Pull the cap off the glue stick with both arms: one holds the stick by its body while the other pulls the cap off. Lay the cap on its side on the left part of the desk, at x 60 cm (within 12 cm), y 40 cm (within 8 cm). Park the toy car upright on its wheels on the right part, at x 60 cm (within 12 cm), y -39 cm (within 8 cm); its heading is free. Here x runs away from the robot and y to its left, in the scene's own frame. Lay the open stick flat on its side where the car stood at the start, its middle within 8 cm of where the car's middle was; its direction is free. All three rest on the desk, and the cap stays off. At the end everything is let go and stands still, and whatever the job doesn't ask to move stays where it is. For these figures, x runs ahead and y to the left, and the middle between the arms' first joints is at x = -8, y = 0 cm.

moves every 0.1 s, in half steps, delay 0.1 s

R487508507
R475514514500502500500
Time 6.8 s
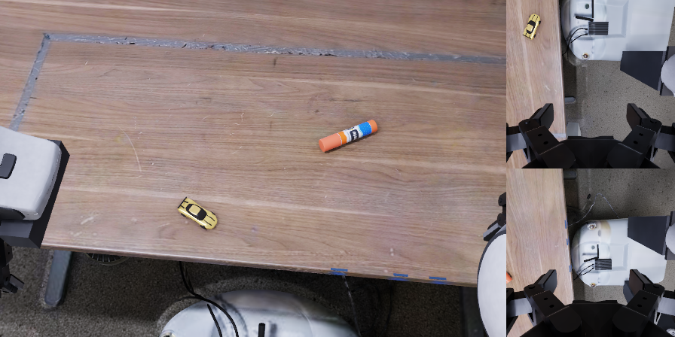C562 R564628287498600500488500401085e552545169 L437632296498600497492497400085e428544181

R450528527500506500500
R427542537498508500500
R400562551496512500500
R385578561494514501500
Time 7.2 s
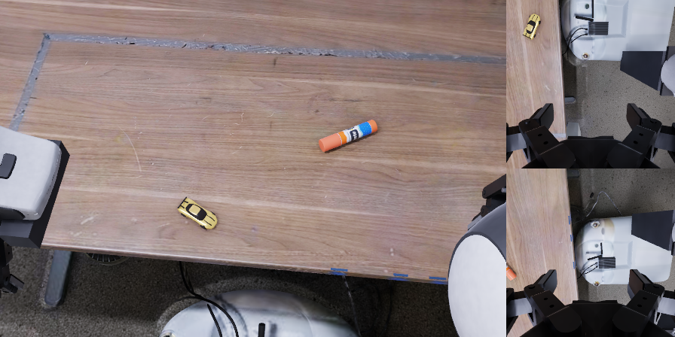C562 R558629290498600502486502401085e552544171 L437632296498600497492497400085e428544181

R370588570494518501500
R362594577494520501500
R355594581494522503500
R351592586492524503500
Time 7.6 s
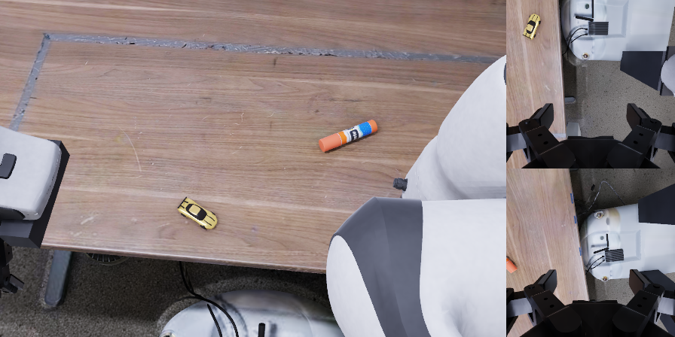C562 R541639299500600503478503402085e551539184 L437632296498600497492497400085e428544181

R351592588492524503500
R349592590492526505500
R350592592492524505500
R354594592492524503500
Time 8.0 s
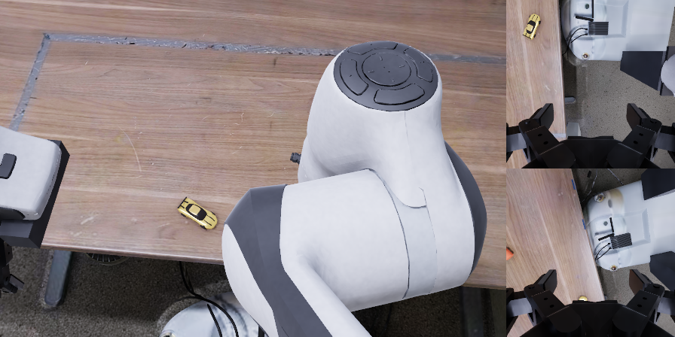C562 R520651310499600503467502406085e548537205 L437632296498600497492497400085e428544181

R356596593494524499500
R354596594494524499500
R354602592494522499500
R355606589496520500500
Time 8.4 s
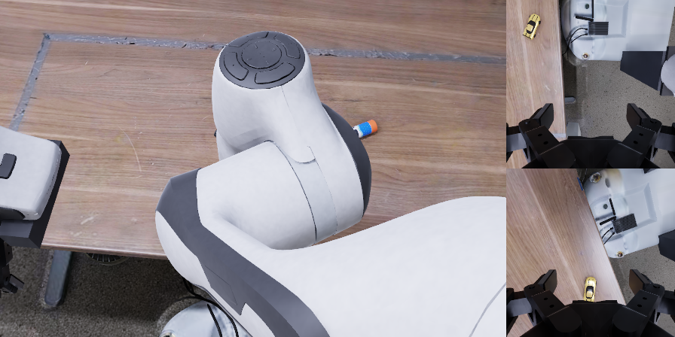C562 R499662321500600502455501411085e546541228 L437632296498600497492497400085e428544181

R371610582496518500500
R388612576496516500500
R421610561498512498500
R446604549500508498500
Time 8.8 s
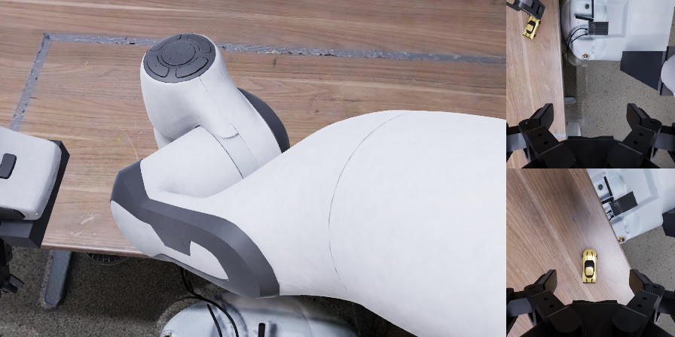C562 R480676330499600500448499415085e541551248 L437632296498600497492497400085e428544181

R471588535
R488570523
R495544516
R499524512
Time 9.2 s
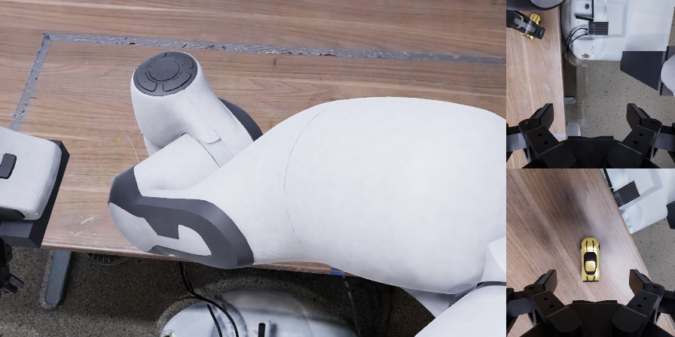C562 R476688334498600499446498416085e537559258 L437632296498600497492497400085e428544181

R497512510
R497508510
R499510508
R499510508
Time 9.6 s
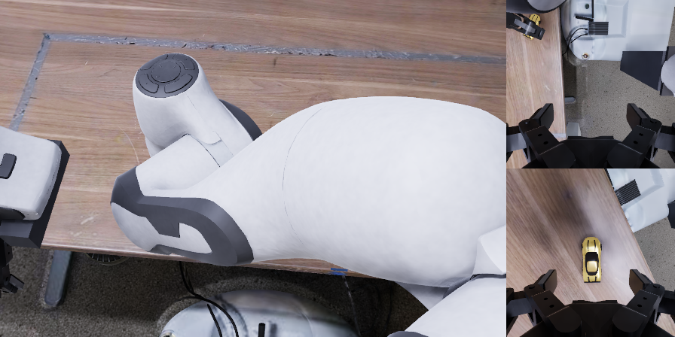C562 R475689335498600499446498416085e537560259 L437632296498600497492497400085e428544181

R499512506
R498510504
R498508504
R498506502
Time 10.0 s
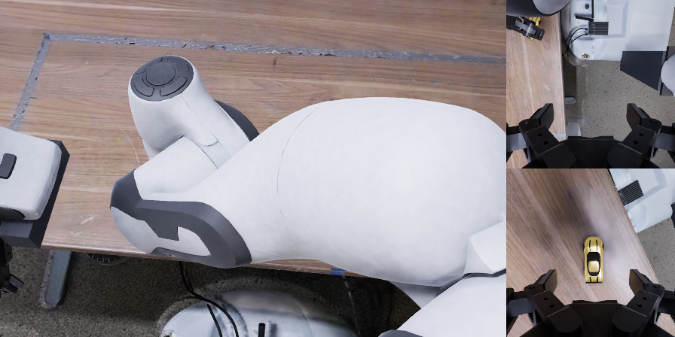C562 R475690335500600500445500416085e536560259 L437632296498600497492497400085e428544181

hold
hold
hold
hold
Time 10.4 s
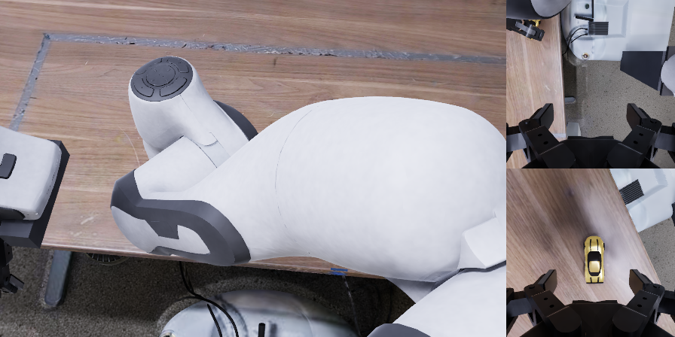C562 R475690336500600500445500416085e536561260 L437632296498600497492497400085e428544181

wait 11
R504510496
R505520491500498500500
R507534489
R509546489498496498500
R507548491
R504546496
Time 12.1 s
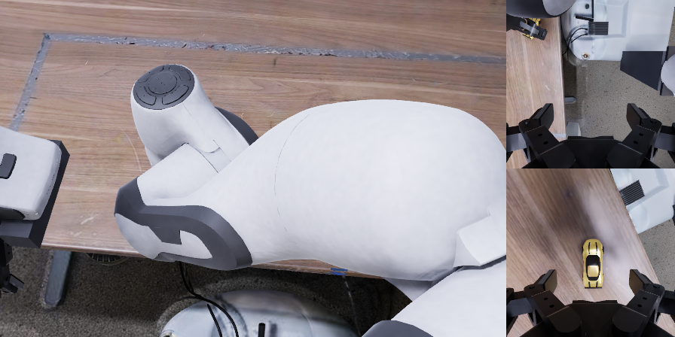C562 R476693335500600500446500416085e535561260 L437632296498600497492497400085e428544181

R502538498
R500530502
R500524502
R500520504
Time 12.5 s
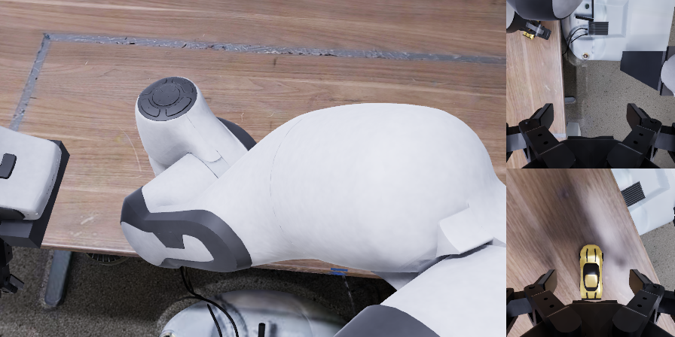C562 R476698334500600499447499415085e535564262 L437632296498600497492497400085e428544181

R500514504
R500512504
R500510504
R500510504
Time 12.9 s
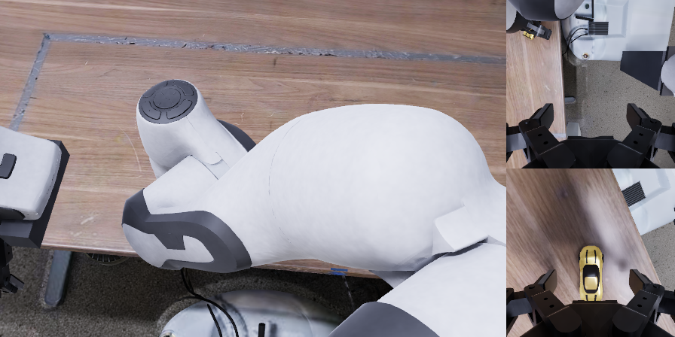C562 R476699334500600499447499415085e534564263 L437632296498600497492497400085e428544181

R500510504502500500460
R498508504500500500460
R498506504500500500460
R498504502500500500460
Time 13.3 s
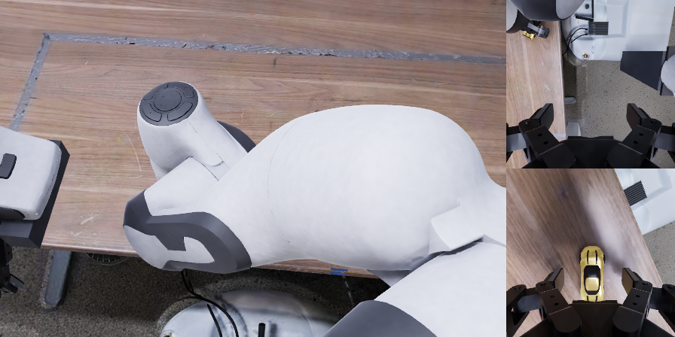C562 R476700334500600499447500415061e534564263 L437632296498600497492497400085e428544181

R498500504500500502460
R498498504500500500460
R498498504500500500471
R500500500500500500472
